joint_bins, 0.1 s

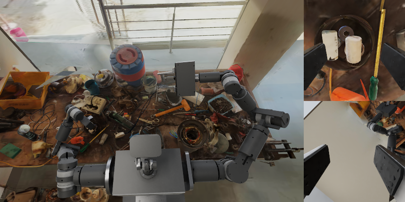R joints 18 52 34 -92 -49 -55 -65, 381 -74 625, 11 98 -17, -66 -6 -75, 55. L joints -118 -59 112 -113 -46 117 4, 398 455 93, 7 -7 -100, -65 -76 0, 71. Camera -109 -31 1226, 53 1 -85, -3 -100 -3

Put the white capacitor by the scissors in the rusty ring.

128 128 128 128 128 128 128 165 125 127 126 128 127 132 129 209
